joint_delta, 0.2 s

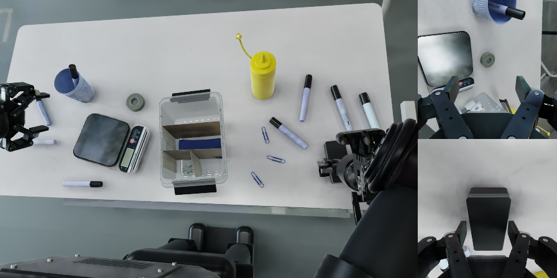R joints 78 -27 -80 78 -31 -20 12, 321 -386 22, 34 5 -94, -16 99 0, 63. L joints -106 72 43 -109 -20 7 22, 373 309 236, 47 -23 -85, 82 -23 51, 77. Camera 161 -193 851, 24 17 -95, 7 -98 -16

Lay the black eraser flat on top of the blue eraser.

R501502501500501501499462 L500500500500500500500501
